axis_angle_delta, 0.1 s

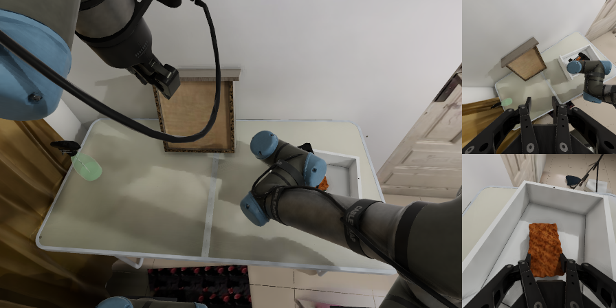R 448 -179 52, 11 -50 -86, -98 -18 -3, 59. L 359 169 559, 39 0 -92, -49 -85 -21, 50. Camera 5 -1 853, 57 8 -82, 5 -100 -7

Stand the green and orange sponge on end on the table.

right position: 0.0 -0.4 2.1; gripper: 1.9
left position: 0.0 0.0 0.0; gripper: 5.0
